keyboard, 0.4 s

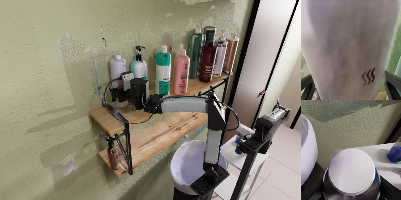R 725 1165 1162, -45 50 74, 85 -1 52, 57. L -143 478 868, -56 2 83, 83 -1 56, 98. Camera 1325, 0 54 84, 100 -1 0

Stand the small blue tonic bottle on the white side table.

R> d10 f55 s3 e3 x41
